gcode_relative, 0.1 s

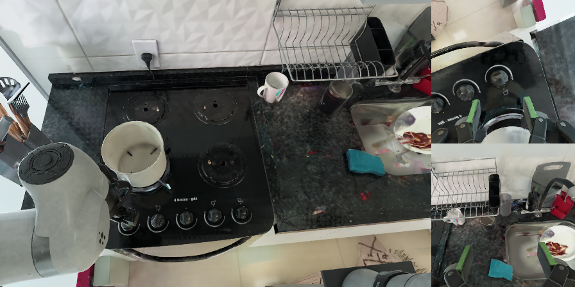R 347 -620 444, 83 1 -56, -1 -100 -2, 85. L 245 192 105, 0 1 -100, 34 94 1, 58. Camera 81 -6 776, 46 -9 -88, -10 -99 5

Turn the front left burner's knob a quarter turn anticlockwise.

T2 G91 G1 X0.0 Y0.0 Z0.0 A0.0 B0.0 C0.0 S58.4
